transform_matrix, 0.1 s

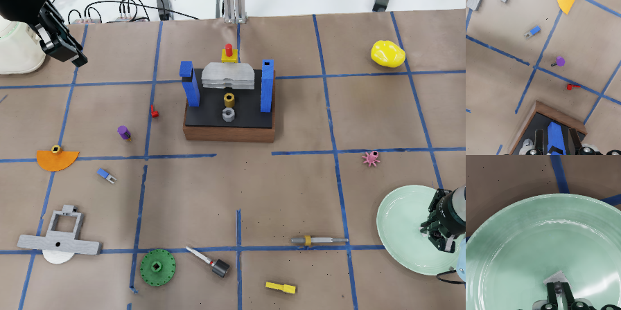R 347 -417 32, 0 0 -100, -97 23 0, 10. L 581 256 363, 6 -14 -99, 90 44 0, 28. Camera 177 -28 802, 42 4 -91, -1 -100 -5
right matrix: -0.228 -0.974 0.004 0.347 -0.974 0.228 0.000 -0.417 -0.001 -0.004 -1.000 0.032; gripper: 0.010
left matrix: -0.433 0.899 0.065 0.581 0.888 0.438 -0.136 0.256 -0.151 -0.002 -0.989 0.363; gripper: 0.028

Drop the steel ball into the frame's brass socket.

right matrix: -0.224 -0.975 0.006 0.348 -0.975 0.224 -0.004 -0.414 0.003 -0.007 -1.000 0.054; gripper: 0.000
left matrix: -0.433 0.899 0.066 0.581 0.888 0.438 -0.137 0.256 -0.152 0.000 -0.988 0.363; gripper: 0.027
